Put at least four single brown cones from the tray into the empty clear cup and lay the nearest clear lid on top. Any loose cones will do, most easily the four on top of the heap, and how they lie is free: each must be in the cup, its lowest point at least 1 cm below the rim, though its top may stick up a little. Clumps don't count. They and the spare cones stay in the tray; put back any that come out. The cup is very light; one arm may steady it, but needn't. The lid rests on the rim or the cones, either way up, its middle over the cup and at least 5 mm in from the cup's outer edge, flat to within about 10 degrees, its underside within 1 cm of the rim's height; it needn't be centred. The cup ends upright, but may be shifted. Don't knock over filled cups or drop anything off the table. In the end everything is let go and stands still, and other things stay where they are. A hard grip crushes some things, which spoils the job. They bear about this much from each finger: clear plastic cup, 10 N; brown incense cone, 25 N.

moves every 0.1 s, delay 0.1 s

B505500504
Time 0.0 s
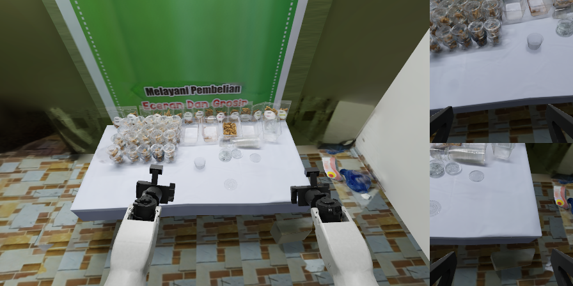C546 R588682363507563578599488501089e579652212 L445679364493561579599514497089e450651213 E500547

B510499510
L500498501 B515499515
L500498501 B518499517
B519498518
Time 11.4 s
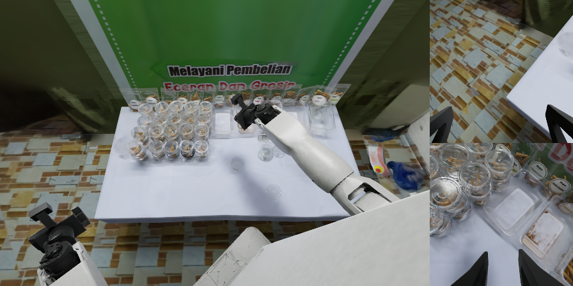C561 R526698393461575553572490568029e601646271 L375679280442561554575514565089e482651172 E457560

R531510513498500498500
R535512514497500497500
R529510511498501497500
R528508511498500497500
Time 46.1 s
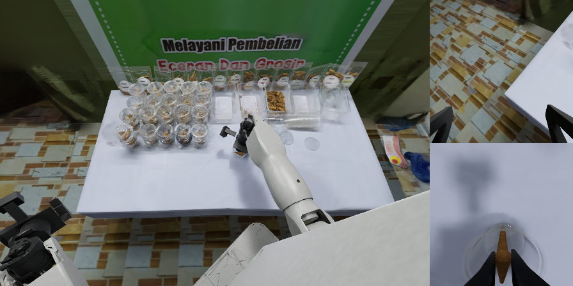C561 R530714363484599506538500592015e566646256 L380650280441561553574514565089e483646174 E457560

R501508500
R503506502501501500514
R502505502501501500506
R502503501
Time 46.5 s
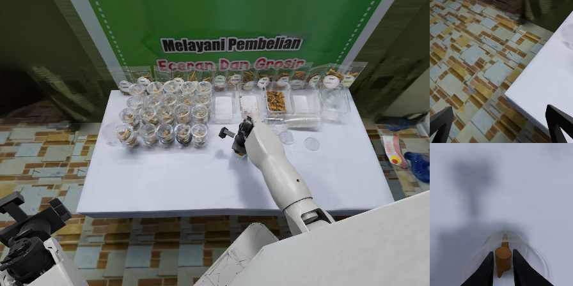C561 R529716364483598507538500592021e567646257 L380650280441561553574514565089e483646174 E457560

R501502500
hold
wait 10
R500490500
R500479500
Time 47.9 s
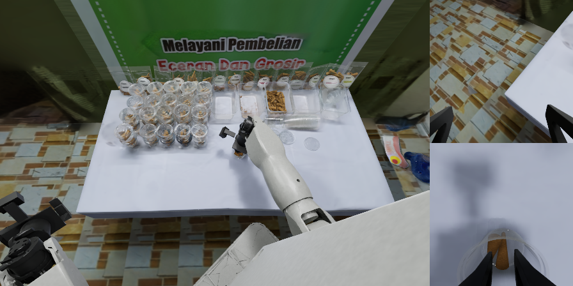C561 R529716364483598507539500592021e567646257 L380650280441561553574514565089e483646174 E457560

R502464503
R504455505
R515464516
R523477525501499499500
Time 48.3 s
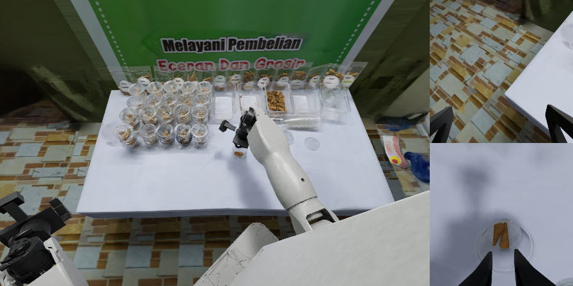C561 R529702364482598506538501592021e570647258 L380650280441561553574514565089e483646174 E457560

R526486528
R527491530500499499507
R525496531501498500507
R524499531501498500505
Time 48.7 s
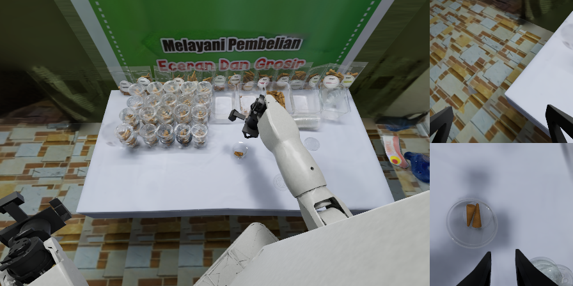C561 R539697374484598506537500593024e576646265 L380650280441561553574514565089e483646174 E457560

R517500521e501499517
R517500522
R518500525500498500500
R521501529
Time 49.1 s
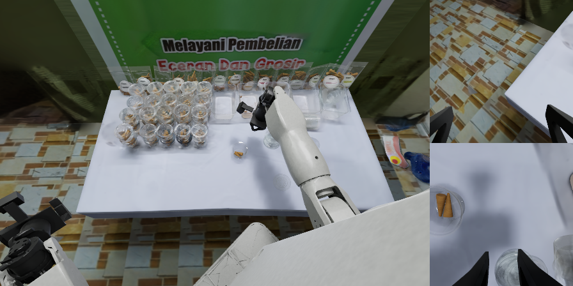C561 R547697382484598506536500593027e578645273 L380650280441561553574514565089e483646174 E457560

R519498523
R520498524
R520500525500498500500
R522501529e518492530
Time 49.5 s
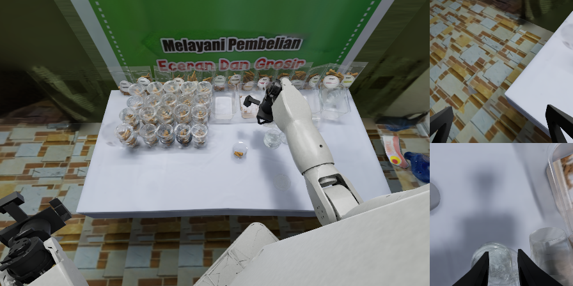C561 R555697391484599506534500594027e581643281 L380650280441561553574514565089e483646174 E457560

R518498523e519494523
R524497526
R523499527501499499500
R523502529500498500500
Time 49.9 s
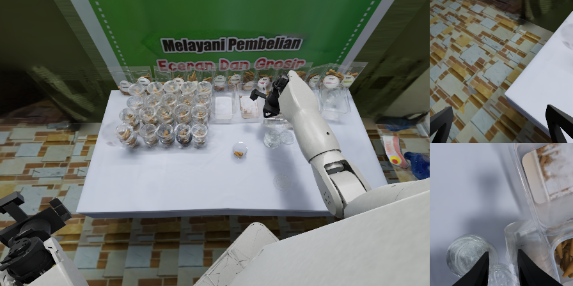C561 R562696399484599506534500594027e586640289 L380650280441561553574514565089e483646174 E457560

R516499522
R519497524501499500500e512490523
R521500527e514488526
R527502530500498499500
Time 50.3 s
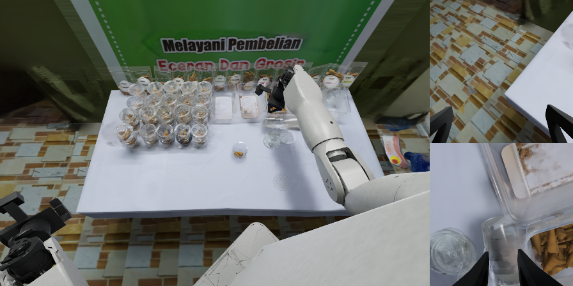C561 R569698408483598504531501595027e588636298 L380650280441561553574514565089e483646174 E457560

R525503531
R518506527
R513508521
R507506512
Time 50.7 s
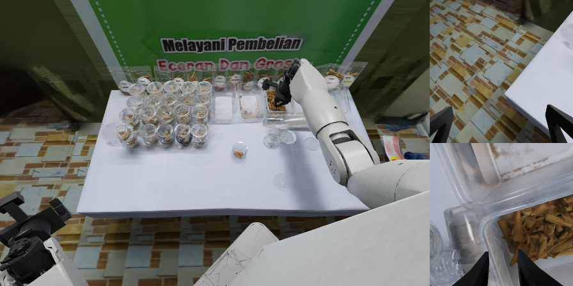C561 R578700418484599504529500596027e590631308 L380650280441561553574514565089e483646174 E457560

R503508508
R501511506
R501511506
R501509506
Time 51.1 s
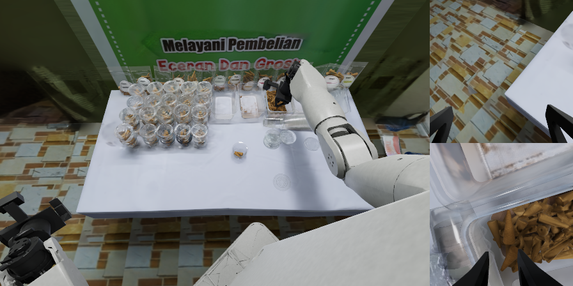C561 R579703421484599504530501595027e589629312 L380650280441561553574514565089e483646174 E457560

R501507506
R500506505
R499506503
R498507502
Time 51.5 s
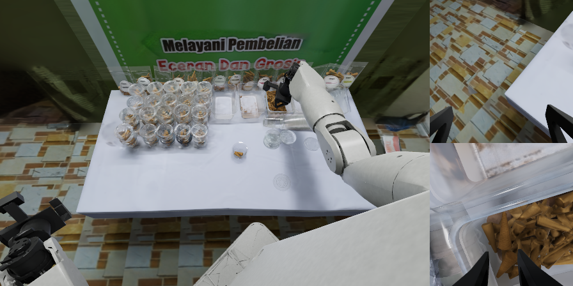C561 R580706422483599504530501595027e588627314 L380650280441561553574514565089e483646174 E457560

R498506502
R498504502
R499502502
R499501502
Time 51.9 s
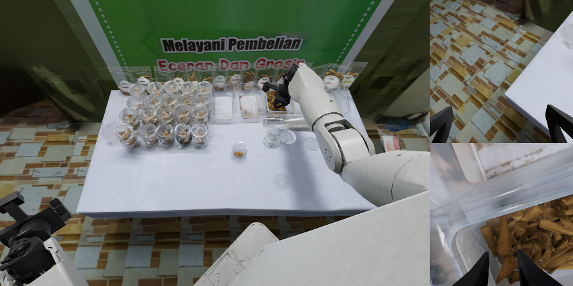C561 R579708422484599504530501595027e587627315 L380650280441561553574514565089e483646174 E457560

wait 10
R500506500500498500500
R499510500
R499510500500498499500
R499509500
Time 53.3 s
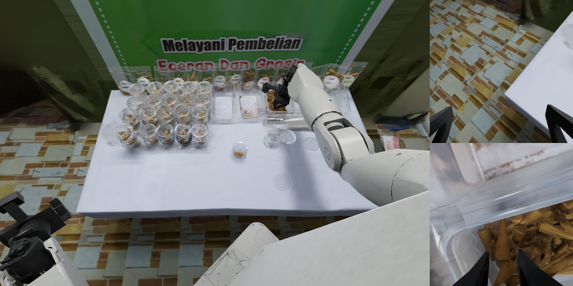C561 R579710423484599504528500596027e586626316 L380650280441561553574514565089e483646174 E457560

R499508500
R500508501
R499508500
R499506500500499500495
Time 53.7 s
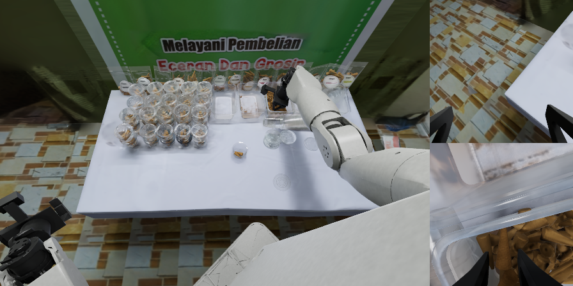C561 R578712423484599504527500596027e585626317 L380650280441561553574514565089e483646174 E457560

R500504500501499500495
R501503500500500500492
R501503499500500500492
R500502499500500500492
